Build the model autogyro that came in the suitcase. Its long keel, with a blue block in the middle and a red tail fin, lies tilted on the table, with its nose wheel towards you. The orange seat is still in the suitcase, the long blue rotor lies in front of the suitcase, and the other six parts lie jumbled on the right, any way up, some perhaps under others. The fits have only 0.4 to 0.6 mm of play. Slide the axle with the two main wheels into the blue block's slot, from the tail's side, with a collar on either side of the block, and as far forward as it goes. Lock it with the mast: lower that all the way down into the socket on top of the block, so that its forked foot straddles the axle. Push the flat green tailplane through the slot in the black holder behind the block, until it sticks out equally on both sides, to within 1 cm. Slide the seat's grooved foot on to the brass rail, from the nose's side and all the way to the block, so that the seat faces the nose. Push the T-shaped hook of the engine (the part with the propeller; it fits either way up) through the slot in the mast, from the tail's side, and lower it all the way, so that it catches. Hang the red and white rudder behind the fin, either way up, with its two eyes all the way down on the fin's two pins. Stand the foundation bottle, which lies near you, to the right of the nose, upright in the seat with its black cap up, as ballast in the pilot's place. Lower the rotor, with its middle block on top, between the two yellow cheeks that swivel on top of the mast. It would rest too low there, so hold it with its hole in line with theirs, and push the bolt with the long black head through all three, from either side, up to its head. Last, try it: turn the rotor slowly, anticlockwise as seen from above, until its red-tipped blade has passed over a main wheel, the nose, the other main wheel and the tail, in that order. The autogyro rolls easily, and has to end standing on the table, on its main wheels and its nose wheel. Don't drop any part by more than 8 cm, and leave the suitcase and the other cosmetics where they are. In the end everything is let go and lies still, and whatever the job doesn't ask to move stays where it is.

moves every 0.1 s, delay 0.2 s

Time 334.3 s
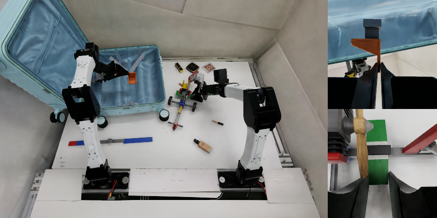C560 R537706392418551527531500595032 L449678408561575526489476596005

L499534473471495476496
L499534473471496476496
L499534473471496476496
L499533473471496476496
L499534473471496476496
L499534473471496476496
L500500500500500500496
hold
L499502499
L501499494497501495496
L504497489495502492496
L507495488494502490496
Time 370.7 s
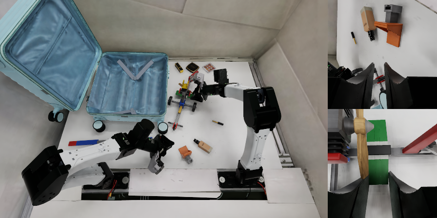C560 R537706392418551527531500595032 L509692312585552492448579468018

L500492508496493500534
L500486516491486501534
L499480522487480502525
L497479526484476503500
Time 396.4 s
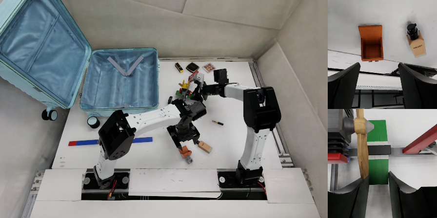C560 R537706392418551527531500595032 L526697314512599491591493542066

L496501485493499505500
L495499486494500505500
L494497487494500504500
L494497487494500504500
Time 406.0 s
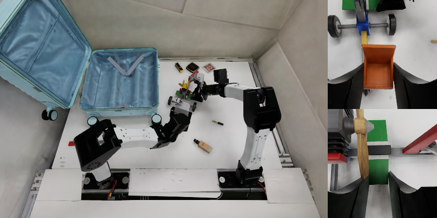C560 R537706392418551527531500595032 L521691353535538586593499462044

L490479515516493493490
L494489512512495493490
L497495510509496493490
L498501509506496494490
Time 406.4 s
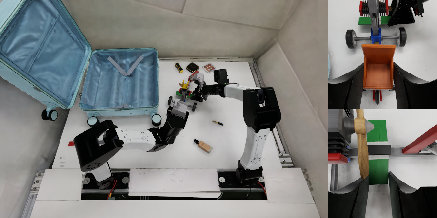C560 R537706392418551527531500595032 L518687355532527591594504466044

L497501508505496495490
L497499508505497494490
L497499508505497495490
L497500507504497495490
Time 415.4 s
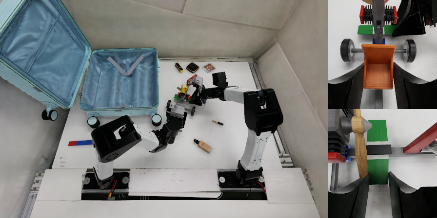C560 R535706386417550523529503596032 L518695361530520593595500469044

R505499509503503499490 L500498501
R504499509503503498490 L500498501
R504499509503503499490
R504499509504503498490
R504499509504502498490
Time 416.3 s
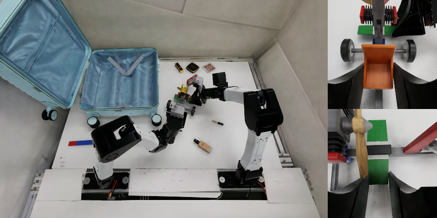C560 R535706386417550524530504595032 L518695361530520593595500469044

R504499507503502498490
R503499506
R503499505
R502499504
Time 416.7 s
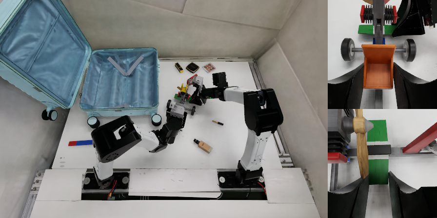C560 R535706386417551525530502595032 L518695361530520593595500470044

R502499504
R502499503
R501499502
hold
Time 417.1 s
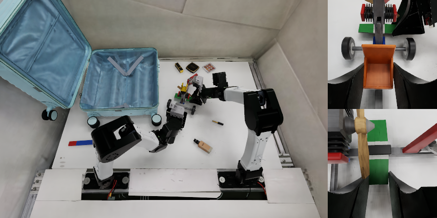C560 R535706387418551526531501595032 L518695361530519593595500470044

hold
hold
hold
hold
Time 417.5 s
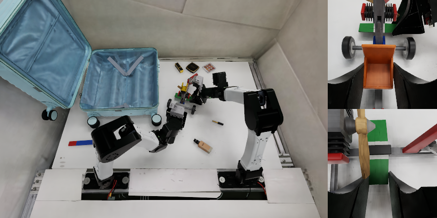C560 R535706388418551527532500595032 L518695361530519593595500470044

R499499497
R498499494
R497499492
R497500489
R495500487
R493500485499498502490
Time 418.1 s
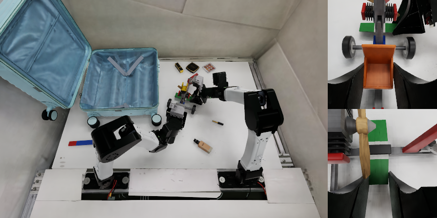C560 R536706388419552528533500595032 L518695361530519594595500470044

R491500484499497503490
R490500484498497503490
R490500485497497503490
R490500485496496503490
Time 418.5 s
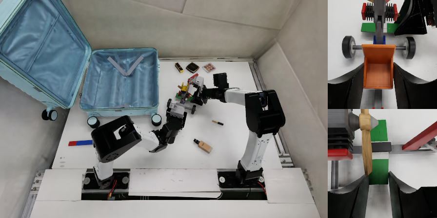C560 R537706387421552531534496594032 L518695361530519594595500470044

R490501485496496504490
R490501485496496504490
R490501485496496504490
R490500486496496504490
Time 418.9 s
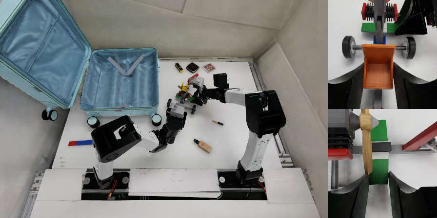C560 R537706387421552531534496594032 L518695361530520594595500470044

R491500488497496503490
R493500491497497503490
R495500493498497503490
R496500495498498502490
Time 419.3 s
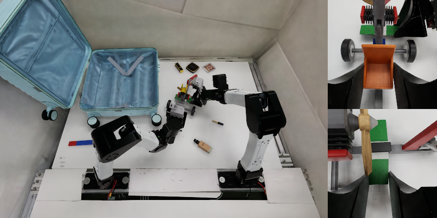C560 R536706385420552529533498594032 L518695361530520593595500470044

R498500497
R499500498
hold
R499500499
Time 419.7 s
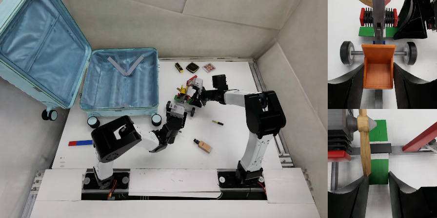C560 R535706384419551528532499595032 L518695361530520593595500470044

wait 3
R498500495
R497500492
R496500488
R495500486
R494500485
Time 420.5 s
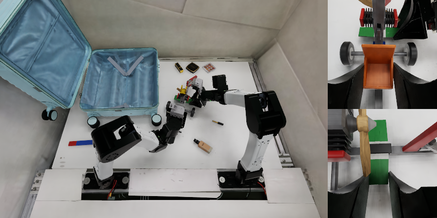C560 R535706383419551528532499595032 L518695361530520593595500470044

R493500486
R492500484
R490500482497498500490
R490500480497498500490
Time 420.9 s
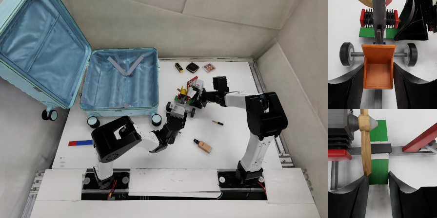C560 R535706382419550530533498594032 L518695360530520593595500469044

R490500481496498501490
R489500482496497501490
R489500483496496502490
R488500483496496502490
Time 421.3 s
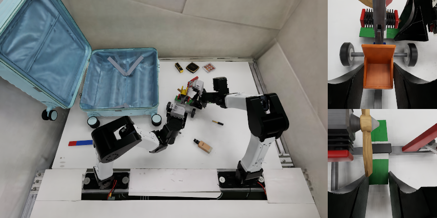C560 R536706382420551532535496594032 L518695360530520593595500469044

R488500483496496502490
R488500483496496501490
R488500483496495501490
R488500483496495501490
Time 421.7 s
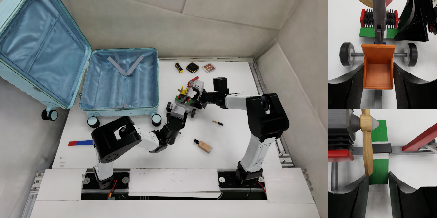C560 R536706382420551532535496593032 L518695360530520593595500469044

R488500483496496501490
R489500483496496501490
R489500483496495502490
R489500484496495502490
R489500484496495502490
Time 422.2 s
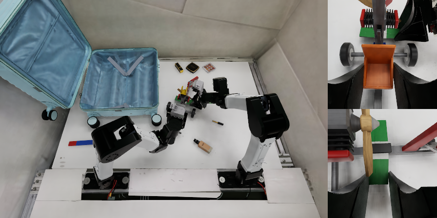C560 R536706382421551533536496593032 L518695360530520593595500469044

R494500492497497501490 L499499501501499499490
R499500499499499500490 L499499501502499499490
R501499504500500500490 L499498500503499499490
R502500504 L499498500504500498490
R502499505 L499497499506500497490
R499499502 L499497499506500497490
R498499500 L498497498505499497490
R499499502 L496497499503499498490
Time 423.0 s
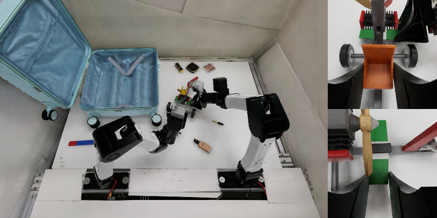C560 R535706380419551531535498594032 L519695361531517594595501469044

R501500501502502498490 L496497500501499499490
R504500502502503498490 L496497500
R503500500502503498490 L497497498502499498490
R502500498502503498490 L498497497503500498490
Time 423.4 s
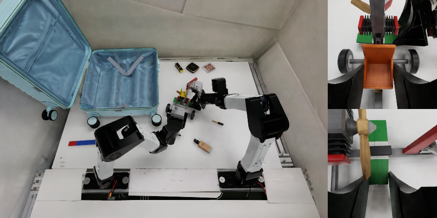C560 R534706379419550530533498594032 L519695361530517594595501469044

R501500496502502498490 L497497498502499498490
R500501495 L496498500500499499490
R499501496 L496498502499498499490
R499501496 L496499502498498499490
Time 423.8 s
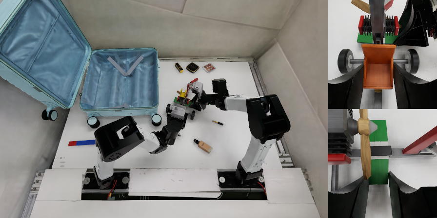C560 R534706378420550532535496594032 L519695360531516594595501468044

R499500497 L496499502
R499500497 L496499502
R499500497 L496498502
R499501497 L496498502
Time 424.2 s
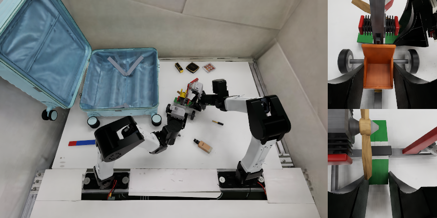C560 R534706378420550532535495594032 L519695360531516594595501468044

R499501497 L496499502
R499501498 L497499502
L497499503
L497498503
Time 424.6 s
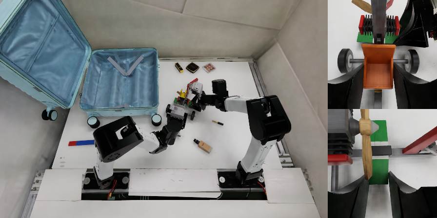C560 R534706378420551532535495594032 L519695360531518593595499469044

L498498503
L498498503
L498499503
L498499502
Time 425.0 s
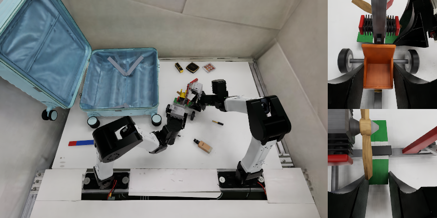C560 R534706378421551533535495593032 L519695360531518593595499469044

L498499502
L498499502
L498499502
L498499502
L498499502
L498499502
L498499502
L498499502
R500500500500500500514 L500499501500500500518
R500500501500500500513 L502499500500500500518
R501500501501500500511 L502499499500500500517
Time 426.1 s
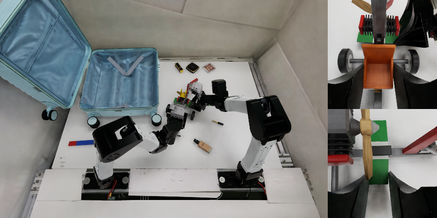C560 R534706378421551533535495593033 L519695360531518593595499469044

R505500507502503499500 L504506491499503502500
R513501516504506497500 L505517484497505505500
R515500520505508496500 L506521482496506506500
R515499521506508496500 L505516480496506506500
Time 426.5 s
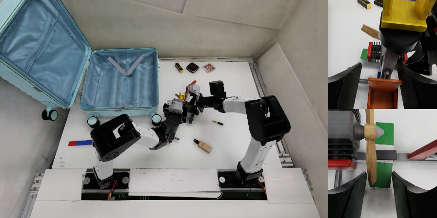C560 R530706373417550525529501596044 L517690365526513596597495475061

R515499520506508496500 L505510478496506506500
R514499519505507496500 L503504477496506506500
R512499518505506496500 L502502476496506507500
R509498515505505497500 L500509478495505508500
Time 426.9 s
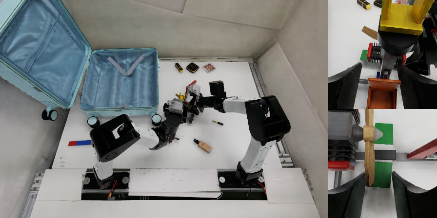C560 R530706373417550526530500595044 L517688365526512596596494474061

R504498512505503498500 L500517478494505510500
R500497508504501499500 L500524479493505512500
R499497506503500500500 L500525479493505512500
R498497504 L500522479494505511500
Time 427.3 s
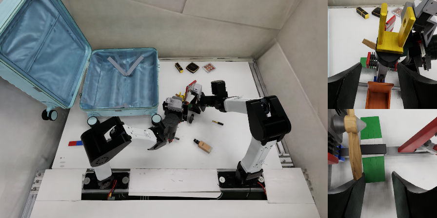C560 R533707376420552531535498594044 L517680363527509596596492474061

R498497503 L500520480494505510500
R498498503 L501520480494505510500
R499499502 L501523481494505510500
L502526482494505510500
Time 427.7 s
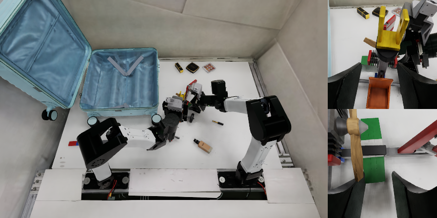C560 R533706377421552532535496594044 L517677362527510596596492474061

L502529482494505510500
R499501498 L502529483494505510500
R499502498 L503529483494505510500
R499502498 L502527485494505509500
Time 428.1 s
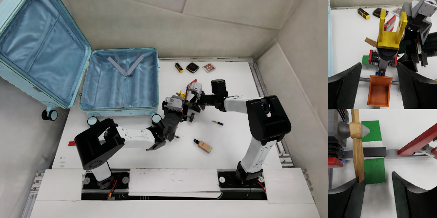C560 R533706378420551533535495593044 L517677361527510596596493473061

R500502498 L499523490495503508500
R500502499 L498516495497502505500
R500502498 L499508498
R499502498 L501504499
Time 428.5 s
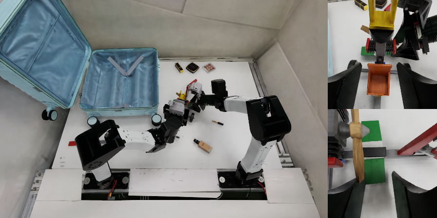C560 R533706378420551533535495593044 L516683358529517594596499471061

R499502498 L502501500
R499502498 L503500500
L502500501
R500502499
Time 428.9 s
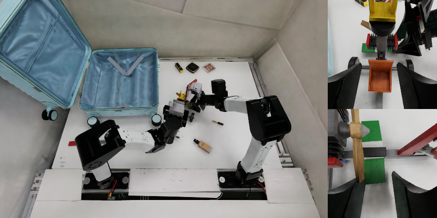C560 R533706378420551533535495594044 L516684357529518594595500470061

R500502499
R500502498
R500502498
R500502498
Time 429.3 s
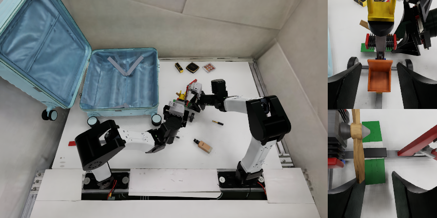C560 R533706378420551532535495594044 L517684357530518594595500470061

R501501499499500499506 L494490491498500495477
R501501498499500499506 L488481480495502490477
R501501499499500499505 L482474472493503487483
R501501499 L478467466492503484500
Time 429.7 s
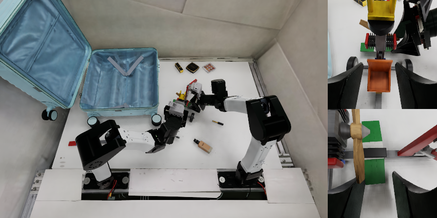C560 R533706378420551532534495594049 L516685356530519593595498470039

R501501499 L476471465490503483500
R501501499 L476486467489503487500
R512493495499502499500 L469497470486502489500
R524485491499503499500 L465502473484500489500
